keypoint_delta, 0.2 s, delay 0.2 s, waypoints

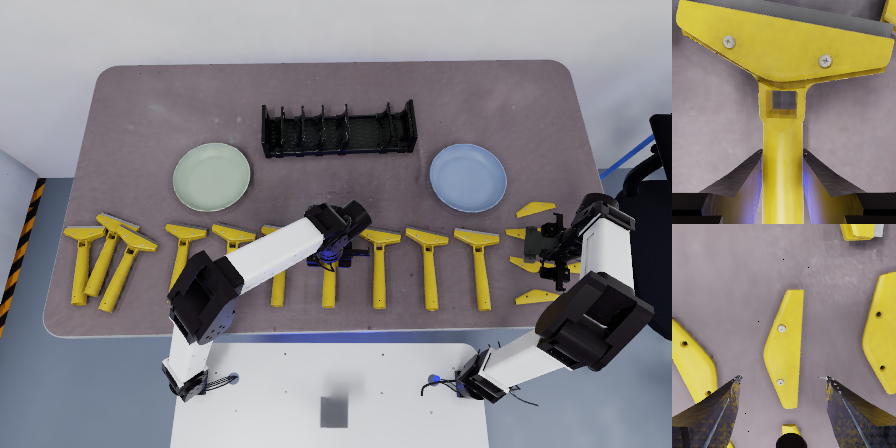R 479 908 251, 0 100 0, 19 0 98, 53. L -10 920 252, 1 100 3, 100 -1 -4, 24. Camera 964, 0 94 35, 100 0 0

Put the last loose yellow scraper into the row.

R500500500499500495501500504 L499496502474501507521500505
